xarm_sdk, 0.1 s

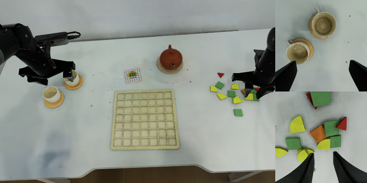R 358 -358 39, -12 0 -99, -24 -97 3, 31. L 411 288 120, 17 -2 -99, 6 -100 3, 83. Camera 20 -2 630, 54 4 -84, -3 -100 -7
right.set_servo_cartesian([358.2, -358.3, 38.9, 178.1, 6.7, -14.2])
right.set_gripper_position(267)
left.set_servo_cartesian([410.7, 287.8, 119.5, 178.2, -9.8, 3.8])
left.set_gripper_position(706)

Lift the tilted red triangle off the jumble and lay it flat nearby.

right.set_servo_cartesian([368.7, -374.4, 45.4, 183.5, 4.2, -11.7])
left.set_servo_cartesian([410.9, 288.0, 119.5, 178.2, -9.8, 3.8])
left.set_gripper_position(713)
